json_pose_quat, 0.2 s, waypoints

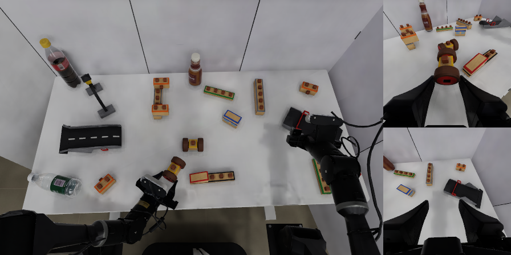R 298 -344 180, 72 -9 -69, -13 -99 0, 67. L 189 88 58, 74 -43 -52, -53 -85 -5, 51. Camera 2 13 852, 43 -1 -90, -2 -100 0
{"right": {"position": [0.298, -0.344, 0.180], "rotation": [0.024, 0.917, -0.060, 0.394], "gripper": 0.067}, "left": {"position": [0.189, 0.088, 0.058], "rotation": [0.114, 0.836, -0.250, 0.474], "gripper": 0.051}}

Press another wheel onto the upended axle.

{"right": {"position": [0.298, -0.344, 0.179], "rotation": [0.023, 0.916, -0.062, 0.395], "gripper": 0.068}, "left": {"position": [0.192, 0.093, 0.041], "rotation": [0.101, 0.830, -0.253, 0.487], "gripper": 0.039}}
